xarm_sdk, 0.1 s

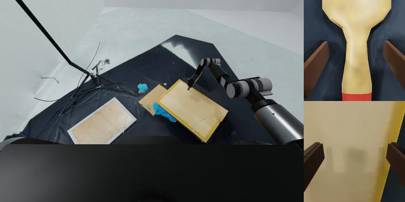R 760 -373 133, 0 0 -100, 77 -64 0, 58. L -32 998 19, 39 9 -91, 23 -97 0, 49. Base. Camera 136 1 929, 51 0 -86, 0 -100 0
right.set_servo_cartesian([759.6, -373.3, 132.9, -179.7, -0.1, 50.2])
right.set_gripper_position(666)
left.set_servo_cartesian([-32.3, 998.2, 19.0, 179.9, -23.8, 13.3])
left.set_gripper_position(566)
base.move(0.0, 0.0, 0.0)

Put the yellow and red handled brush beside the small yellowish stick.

right.set_gripper_position(665)
left.set_servo_cartesian([-32.0, 998.1, 18.9, 179.8, -23.9, 13.4])
left.set_gripper_position(496)
